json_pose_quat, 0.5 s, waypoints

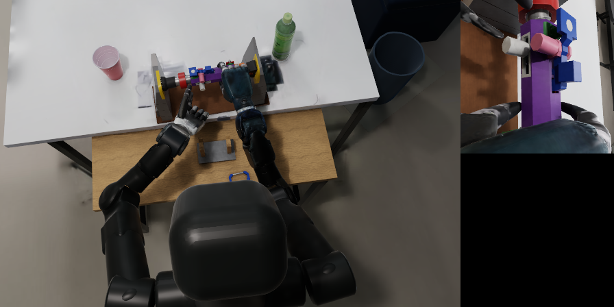R 613 -32 196, 60 51 -62, 71 3 71, 41, tips -20 93 157, -25 154 172, -25 101 110, -42 106 103, -57 111 98. L 578 62 183, 95 -26 19, 20 0 -98, 69, tips 7 82 167, 2 159 184, 26 102 112, 42 102 104, 58 110 101. Camera 7 -12 1219, 32 -2 -95, -11 -99 -1
{"right": {"position": [0.613, -0.032, 0.196], "rotation": [0.089, 0.550, 0.712, 0.427], "gripper": 0.041, "thumb": [-0.020, 0.093, 0.157], "index": [-0.025, 0.154, 0.172], "middle": [-0.025, 0.101, 0.110], "ring": [-0.042, 0.106, 0.103], "little": [-0.057, 0.111, 0.098]}, "left": {"position": [0.578, 0.062, 0.183], "rotation": [0.485, -0.372, 0.517, -0.600], "gripper": 0.069, "thumb": [0.007, 0.082, 0.167], "index": [0.002, 0.159, 0.184], "middle": [0.026, 0.102, 0.112], "ring": [0.042, 0.102, 0.104], "little": [0.058, 0.110, 0.101]}}

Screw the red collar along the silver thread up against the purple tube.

{"right": {"position": [0.612, -0.030, 0.196], "rotation": [0.088, 0.548, 0.714, 0.428], "gripper": 0.000, "thumb": [-0.019, 0.092, 0.158]}, "left": {"position": [0.602, 0.081, 0.202], "rotation": [0.453, -0.417, 0.568, -0.546], "gripper": 0.075, "thumb": [0.007, 0.083, 0.167]}}
